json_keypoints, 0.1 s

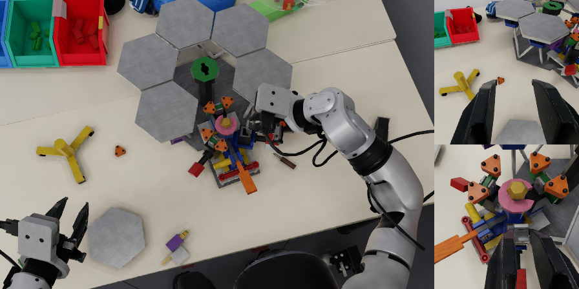R 353 -62 159, 25 67 -70, 93 -37 -1, 14. L 252 265 234, 83 -41 -38, -44 -90 0, 31. Camera 83 70 929, 30 -7 -95, -22 -98 0
{"right": {"points": [322.8, -142.8, 242.7, 337.6, -56.2, 159.2, 368.8, -68.5, 158.8]}, "left": {"points": [151.8, 313.8, 279.6, 240.2, 241.8, 234.2, 262.8, 288.0, 234.2]}}

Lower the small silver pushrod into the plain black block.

{"right": {"points": [323.2, -139.0, 244.8, 345.1, -52.6, 163.8, 363.7, -59.9, 163.5]}, "left": {"points": [151.5, 313.6, 279.7, 240.2, 242.0, 234.4, 262.4, 287.4, 234.3]}}
